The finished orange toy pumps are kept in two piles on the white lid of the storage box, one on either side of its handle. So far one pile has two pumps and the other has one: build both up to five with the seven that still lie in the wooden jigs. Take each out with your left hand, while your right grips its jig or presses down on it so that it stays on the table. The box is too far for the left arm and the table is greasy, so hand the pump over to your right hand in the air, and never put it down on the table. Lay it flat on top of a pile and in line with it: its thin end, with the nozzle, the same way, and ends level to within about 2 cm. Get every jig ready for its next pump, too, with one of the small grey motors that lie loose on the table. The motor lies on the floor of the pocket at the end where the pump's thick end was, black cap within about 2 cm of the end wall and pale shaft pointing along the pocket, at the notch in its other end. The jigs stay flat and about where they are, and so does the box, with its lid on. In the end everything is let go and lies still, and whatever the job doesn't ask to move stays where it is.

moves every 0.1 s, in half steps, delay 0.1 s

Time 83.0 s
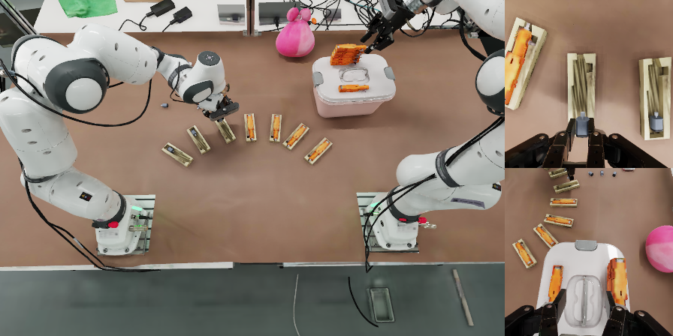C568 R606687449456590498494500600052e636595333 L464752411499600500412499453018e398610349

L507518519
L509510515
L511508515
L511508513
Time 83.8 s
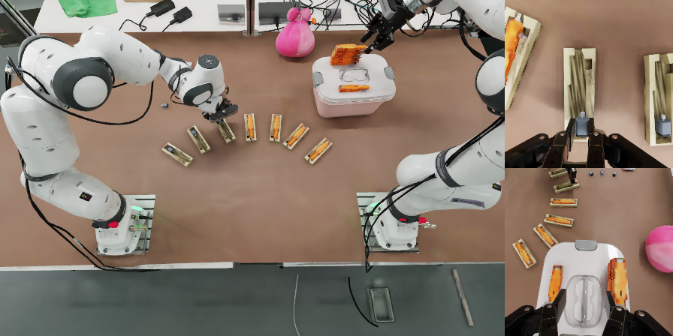C568 R606687449456590498494500600052e636595333 L464755412499600500412500453018e399612351

L509502513
L509502513
L509502511
L505502508
L504502504
hold
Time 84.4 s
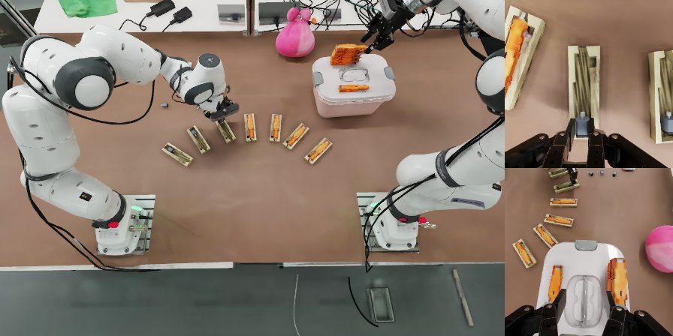C568 R606687449456590498494500600052e636595333 L465755413500600501411500454018e399612352

hold
L496498498
L496498498
L498498496
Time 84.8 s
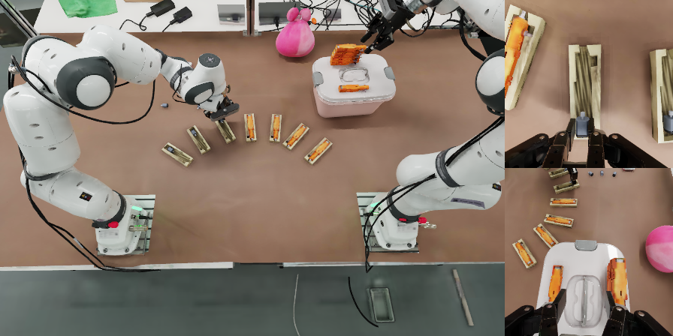C568 R606687449456590498494500600052e636595333 L465755414500600500411500455018e399613352

L498498496
L500498496
L500498494
L500498494
L500498494
L500498494
L500498496
L498498496
L498498496
L498498496
L498498498
L496498498
L496498498
L498498498
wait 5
R486500497496506500500 L498502500500498500490
R472500494494512500500 L496506502500496500490
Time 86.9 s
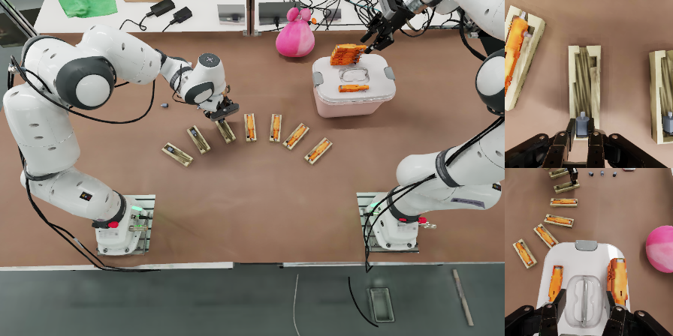C568 R606687449456590498495500600052e636595333 L465755413500600500411500454018e399613352

R437500485488526497500 L498510502
R406500477482536497500 L498512504
R384500473480544494526 L500510504
R376500468481550490526 L502508504
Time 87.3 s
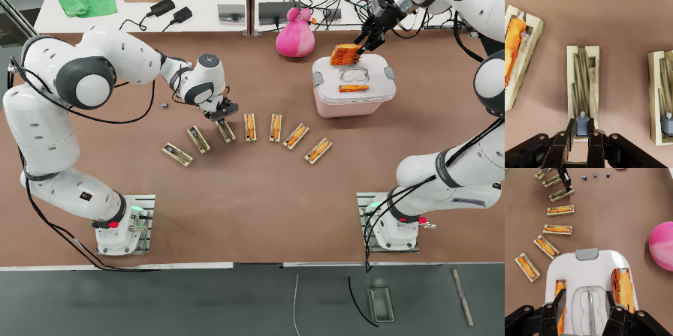C568 R594687447457590495510510599053e634595333 L465756413500600499411500454018e399613352

R382502467481550488526 L502508506
R390504463481550486513 L502508506
R400506464481548483500 L502508506502498500514
R406506467481548481500 L502508506502498500512
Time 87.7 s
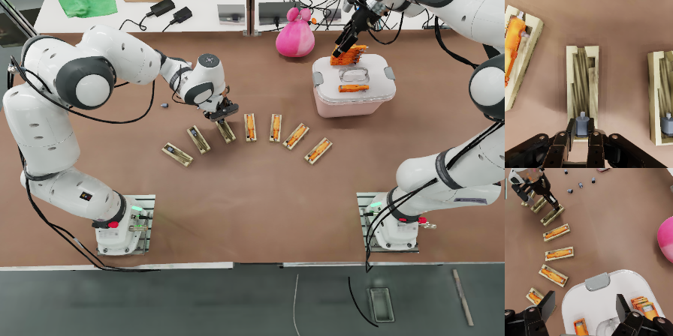C568 R574687442459591493535523591078e630595333 L465756413500600499411500454018e399613353

R404506471484548479500 L502508506502498500512
R402504476484546479500 L504506504502498500505
R395502480484546479500 L504490504
R391504486484544479500 L506474504
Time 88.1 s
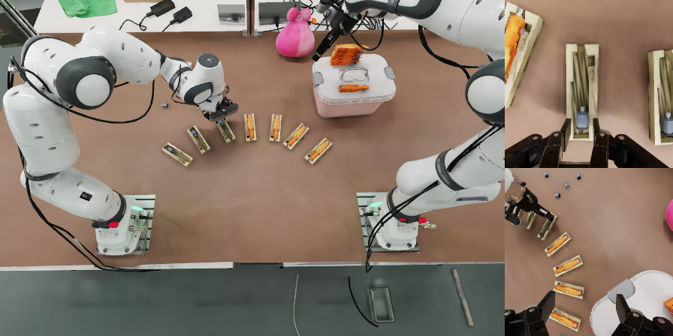C568 R558687435467594492559527576078e627595333 L464756413500600499412500453029e399613352

R388512489482544479500 L508448503
R386520491480542478500 L508424503
R384552491478542478500 L524432496514508503540
R382582491478540478500 L537450487526514504540
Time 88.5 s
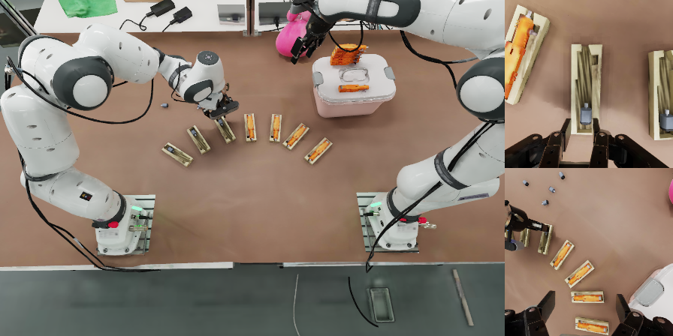C568 R541688430476597489578525557078e622599340 L466751415501600502412502453030e400611350

R380622491478540476500 L562474477545524510540
R381650489478538474500 L581492470561530513531
R381660489478538472500 L591494465569532515519
R378660491478538472500 L595490465569534515506
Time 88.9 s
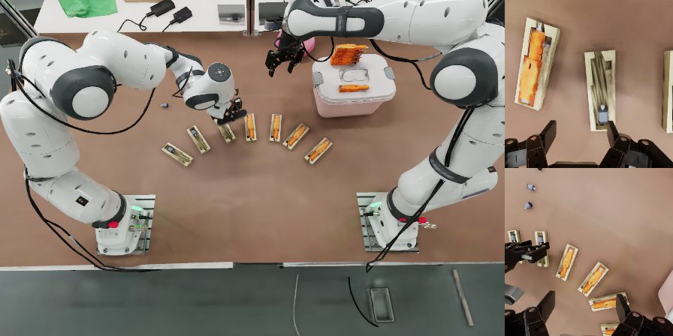C568 R524707425486597482591520536078e613609354 L476749412497596529407507465073e406610343

R378652493478538470500 L596488475567532517500
R378646495480536468500 L593490487567530521500
R386642497482532471500 L588492501566526523500
R394642502484528473500 L592492507564524525500
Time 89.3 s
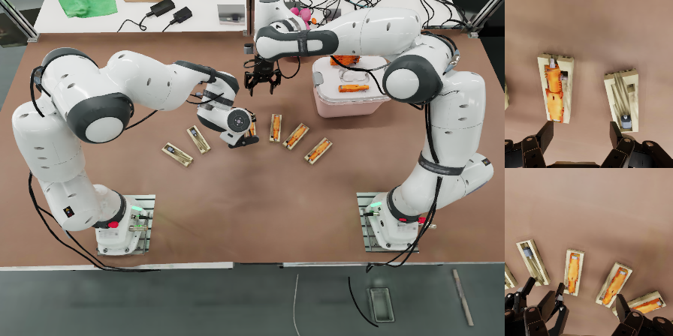C568 R507730420498596471598507516078e597630365 L489747404495581559402507483074e417612333

R421628510489520481500 L579496512553518520500
R447614516495514488500 L565498517541514515500
R477596514500506496500 L540508525523508508500
R497578508 L520514532512504503500
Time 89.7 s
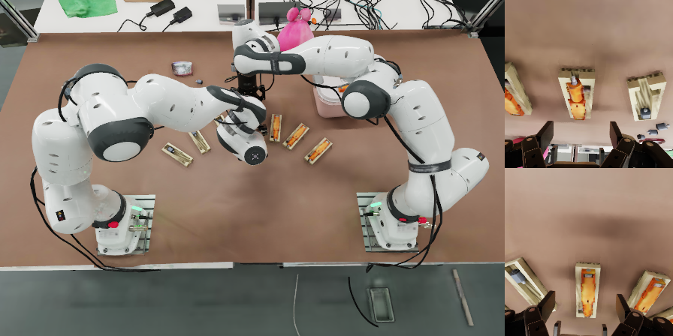C568 R497750418504594465600499508078e585651369 L498749402494567574400501491074e426617329

R504552502504500502500 L507524533508502501500
R502532500506498502500 L506532529506502500500
R502518500506498502500 L510532521506504498500
R502512504506498502500 L515530515504504498500
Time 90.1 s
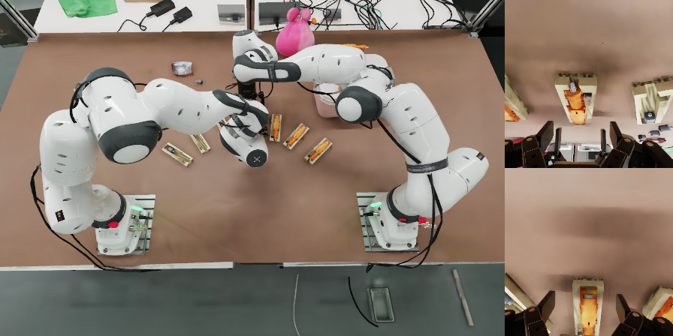C568 R498757418504594465600499507078e583656369 L497753404492566575401500490074e429620329

R502514504 L519518516504506498500
R504520504 L519506516504506498500
R504516504 L519498516504506498500
R504510504 L519494516504506498500
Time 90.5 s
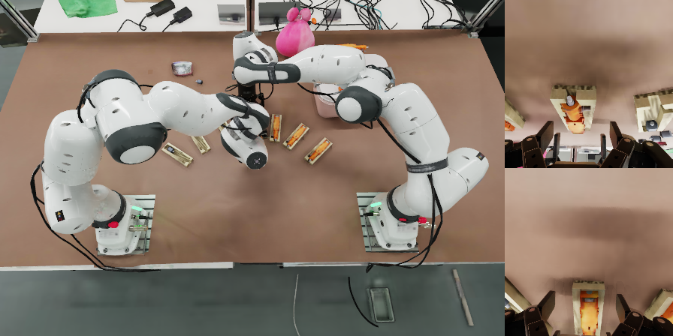C568 R498759418504594466600499507078e583656369 L497756404492566575401500489074e431622330

R502506504 L517494513504506498500
R502504506 L517496513504506498500
R502504506 L513498511
R502504506 L507502509
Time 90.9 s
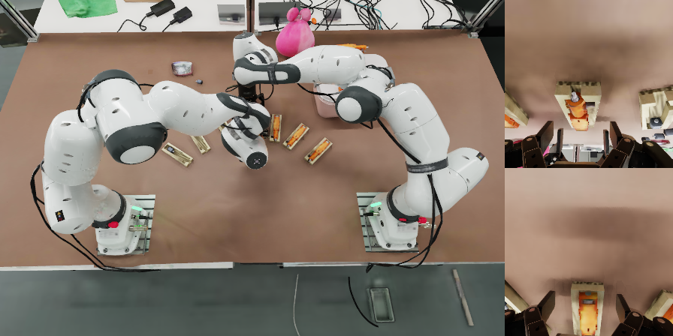C568 R498759418504594466600499507078e583656369 L498755405494564576400500492074e431622330

R502504506 L504502506
R502504506 L502502502
R502504502
hold
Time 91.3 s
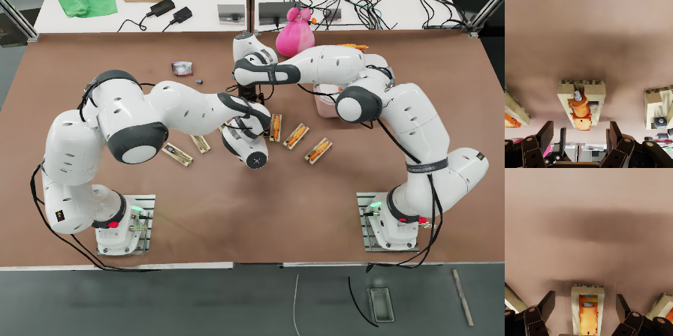C568 R498760419503595468600499507078e583656369 L499755406494564577400501492074e431623330

R502498496
R502494496
R502492498
R502492498
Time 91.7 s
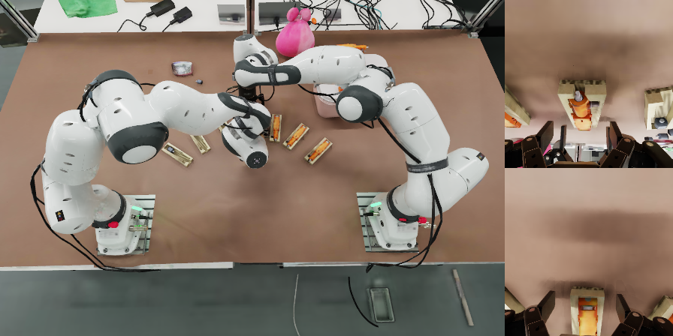C568 R498760419503595468600499508078e584656370 L499755406494564577400501492074e431623330

R500494498
hold
hold
hold
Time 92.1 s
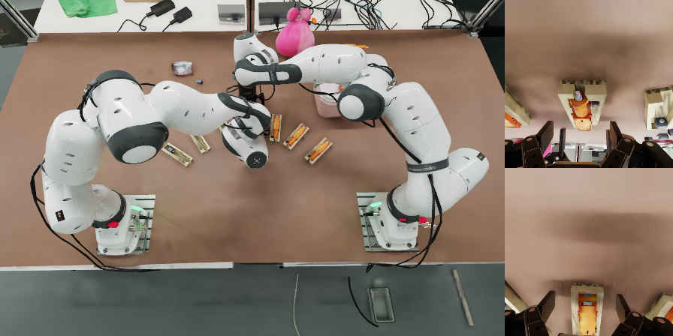C568 R498759419503595468600499508078e584655370 L499755406494564577400501492074e431623330

hold
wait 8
R500500502 L498498502500500500462
R502500502 L498498504500500500462
R502500502500500500460 L498500504500500500463
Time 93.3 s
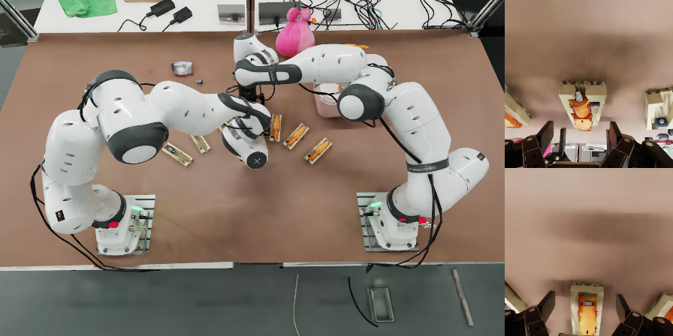C568 R498759419503595467600499508078e584655370 L499755406495564576400501492058e431623330

R502500502500500500460 L498504504500500500479
R502500502500500500460 L500508504500500500494
R502500502500500500460 L500510502
R502500502500500500460 L500514502
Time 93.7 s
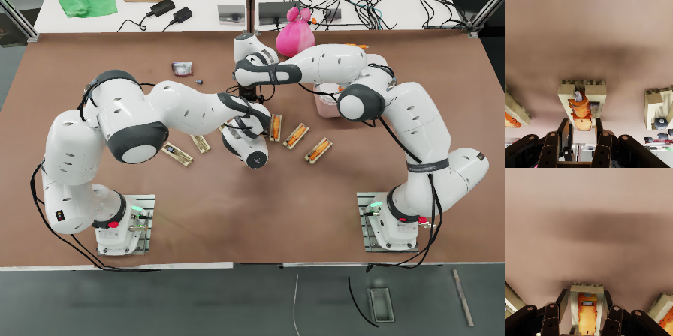C568 R498759419503595467600499508045e584655370 L499755406494564576400501492036e431623330

R502500502500500500460 L500516502
R502500502500500500460 L500520502
R502500502500500500460 L500520502
L502520502
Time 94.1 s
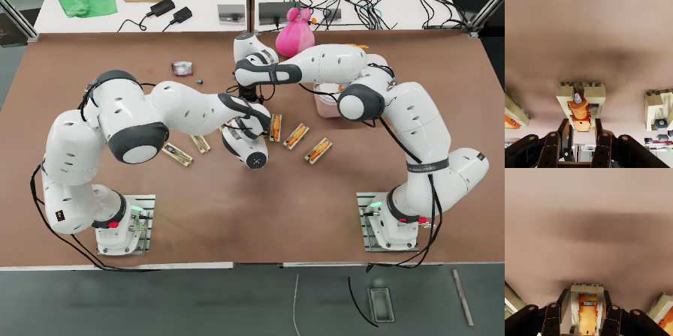C568 R498759419503595467600499508045e584655370 L499756406495564577400501492036e431623330

L502524502
L500524502
L500524502
L500514502498500502464
L500504502498500502464
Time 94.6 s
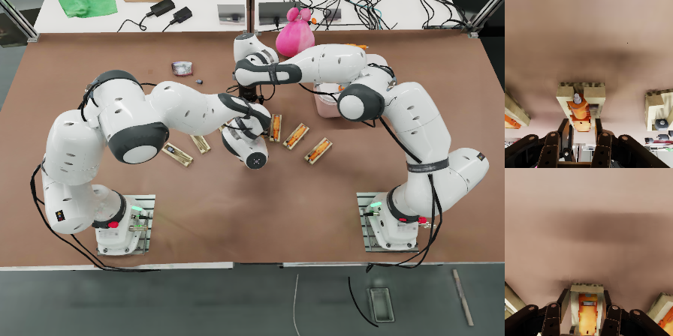C568 R498759419503595467600499508045e584655370 L499755406495564577400501492035e431623330

L500506502498500502465
L496510500498500502476
L496500500498500502476
L496490500498500502477
L496466500
L496442500
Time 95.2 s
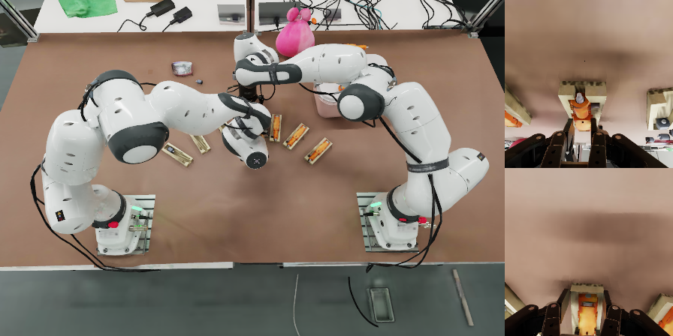C568 R498759419503595468600499508045e584655370 L499755407495564577400502492024e431622330

L496444498
R498500496 L492456495
R496500496 L491474491496500506490
R496500496 L485494489496498506490
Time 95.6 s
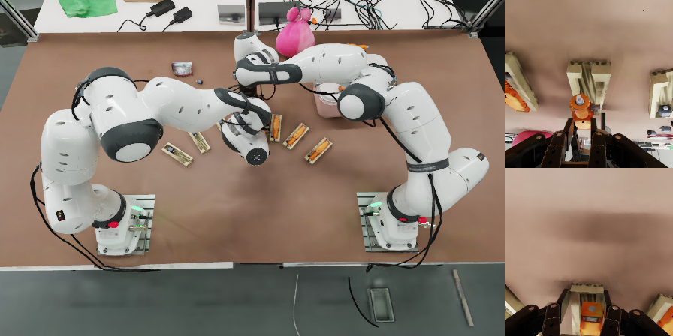C568 R499759419503595468600499508045e584655370 L501748408497563578400504493024e429620330

R496500496498500500516 L481502488495498508490
R496500496498500500516 L481504490495498508490
R496500496498500500516 L483494493496496506490
R496500496498500500511 L485484493496496506490
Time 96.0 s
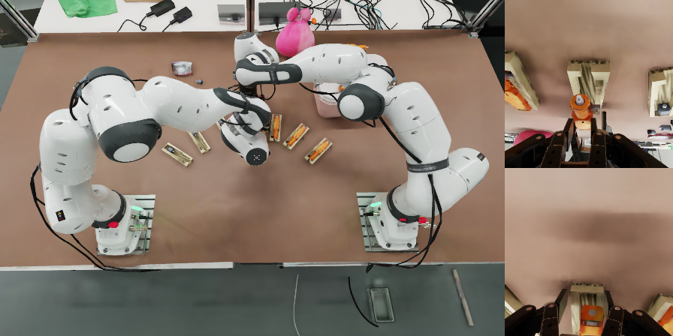C568 R499759419504595468600499508061e584655370 L501748407497563577400503493024e428619330

R494488494 L486466495498498506490
R495476492 L486450495
R497442486 L484446495
R502410478500498502500 L483446493
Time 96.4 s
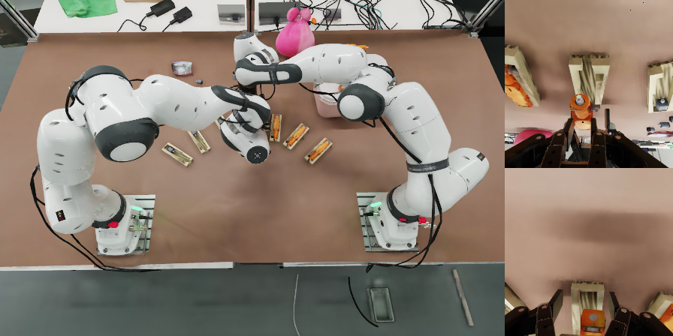C568 R498758418504594467600499508060e584653369 L501744407497564577400503493024e426617329

R506394474 L481460492498496504490
R512392469 L481474492498496506490
R518424473 L483488493498496506490
R520458479 L483498493498498506490
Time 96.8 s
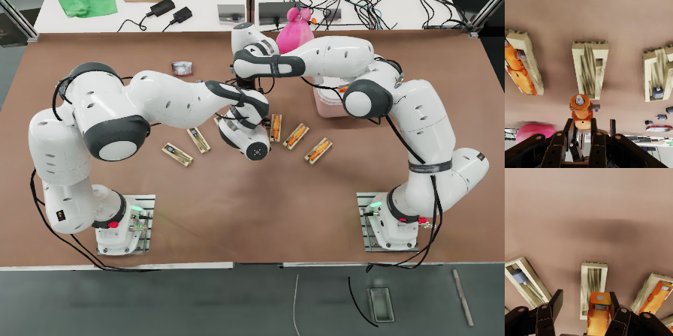C568 R497744417503595468599500511060e585647368 L501739407497564577400503493024e424615328

R519488485 L484500495498498506490
R517506489 L486500495
R513508493 L488498495
R508502495 L488498495
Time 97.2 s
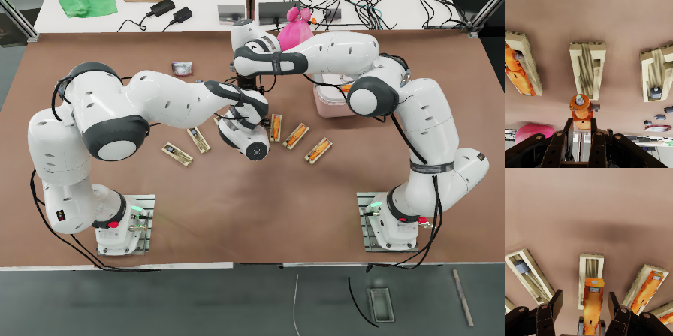C568 R498743415504595468599499511060e586643367 L500740407496564577400503493024e424615328

R504498496 L488498495
R504498496 L488496497
R502498496 L492496497
R502496498 L494494498
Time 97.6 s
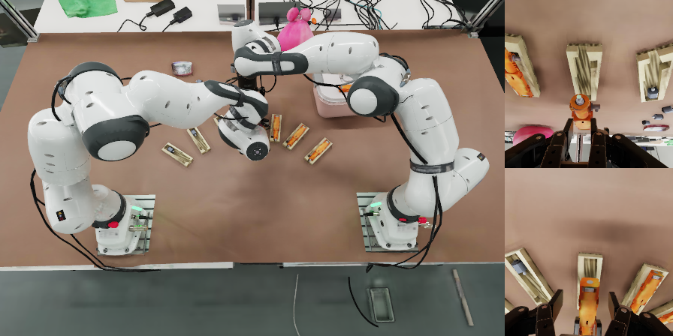C568 R499743415504594467599499511060e587643367 L499740407495565576400501492024e424614328

R502496498 L498496500
R500494498
R500494498
R500496498
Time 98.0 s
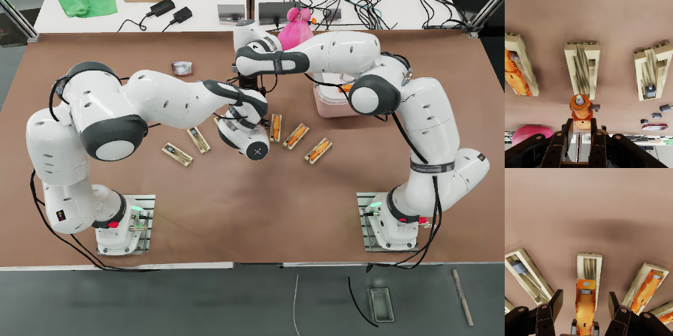C568 R499743415503594467600500509060e587642367 L499739407494565576400500492024e423614328

hold
hold
hold
hold
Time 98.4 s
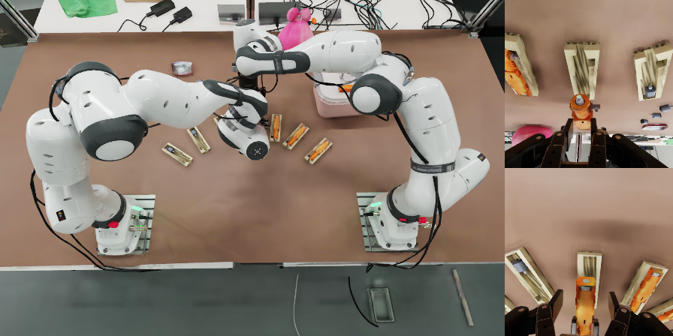C568 R499742415503594467600500509060e588641367 L499739407494565576400500492024e423614328

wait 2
R498502502500500500460
R498502502500502500460
R498502502500502500460
R498502502500500500460
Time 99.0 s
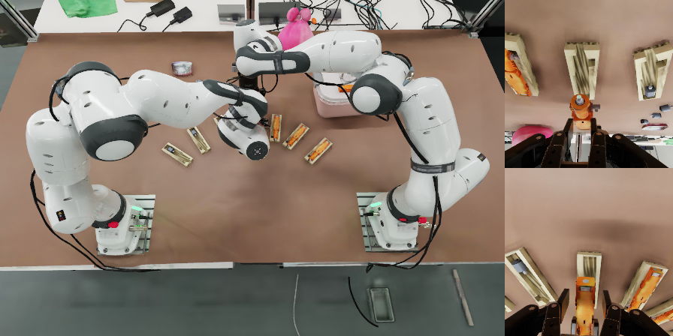C568 R499742415503594467600500509030e588641367 L499739407494565576400500492024e423614328

R498502500500500500471
R502504502500500500477
R502504502500500500477 L500502500500500500521
R502504502500500500477 L500502500500500500521
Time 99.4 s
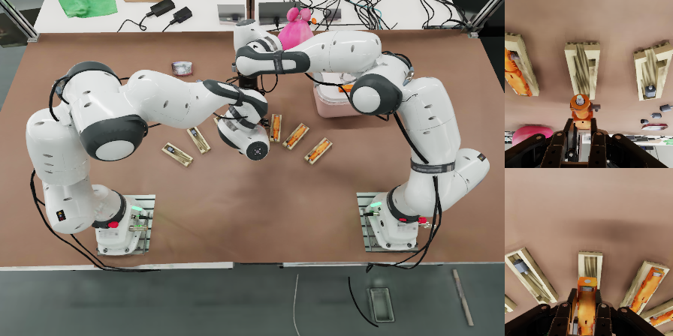C568 R499742415503594467600500508024e588641367 L499739406494565576400500492024e423614328

L500502500500500500521
L500500498500500500513
L501488484
L502474468
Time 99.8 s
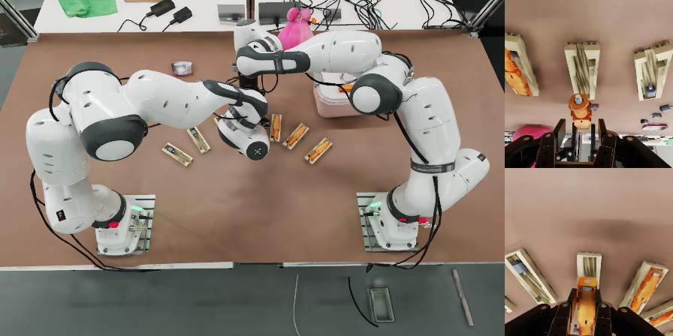C568 R499743415503594467600500508024e588642367 L499739406494565576400500492044e423614328

L501462456500498498500
L498450450
R511498513500490500490 L469460486493488485500
R522496526500480500490 L442476522484478473500
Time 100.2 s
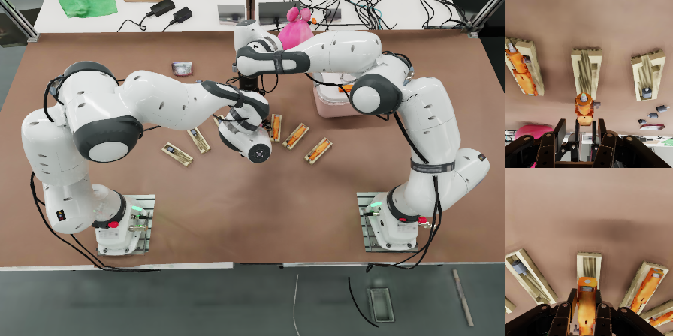C568 R499743415503594467600500508024e588642367 L500735401494566575400502490044e420611327

R556470558500456500490 L396490570468454451500
R584446587500436500490 L364500604455436434500
R608400607502424500490 L346498622449422428517
R620368614502418500490 L342492622449414430517
